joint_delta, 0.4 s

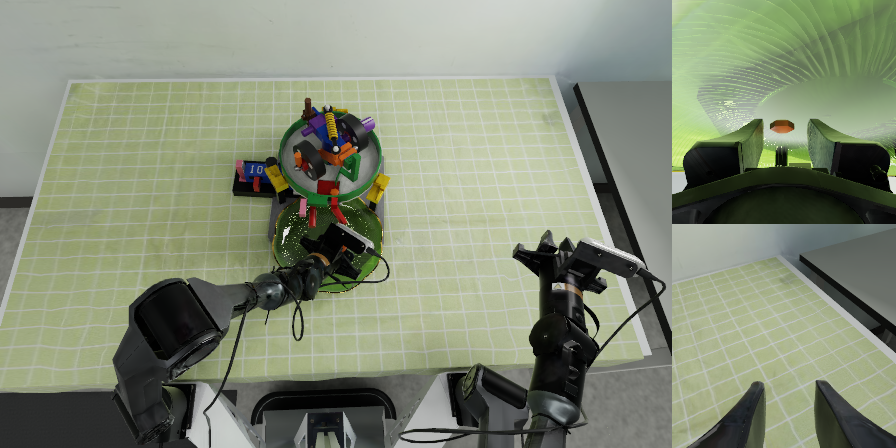R joints -31 42 -24 21 12 -21, 238 -415 230, 81 -40 -43, -45 -89 -2, 26. L joints -52 115 -55 -46 -15 32, 315 -53 26, 56 -42 -71, 60 80 -1, 35. Camera -3 1 868, 41 -4 -91, -4 -100 3

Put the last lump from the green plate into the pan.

R500500500500500500501 L502501498511507492465
